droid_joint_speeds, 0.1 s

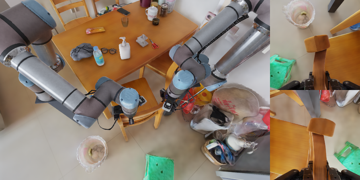R joints 202 -105 140 -125 -95 -6, -218 -278 88, 8 5 -100, -88 -47 -9, 25. L joints -40 -63 92 -114 -86 -40, -276 -50 90, 9 0 -100, 100 2 9, 25. Camera -532 -44 855, 49 -6 -87, -12 -99 0

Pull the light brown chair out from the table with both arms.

[0.20, 0.12, -0.09, -0.01, 0.00, 0.20, 1.00, -0.07, 0.08, -0.15, 0.10, 0.03, -0.05, 1.00]
